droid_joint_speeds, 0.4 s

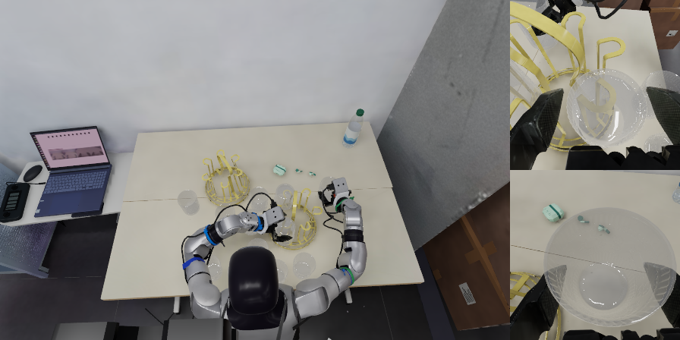R joints -45 -60 13 32 46 37 29, 422 -305 113, 81 22 -54, 24 -97 -3, 75. L joints -75 30 -45 -11 -68 57 -14, 260 -114 168, 8 -85 -53, -99 -10 1, 81. Camera -129 -6 1128, 55 -1 -83, -6 -100 -3

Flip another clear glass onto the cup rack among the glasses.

[0.19, -0.10, -0.33, -0.16, 0.27, -0.06, 0.05, 0.29, -0.03, 0.21, 0.16, -0.14, -0.16, 0.12, -0.06, 0.00]
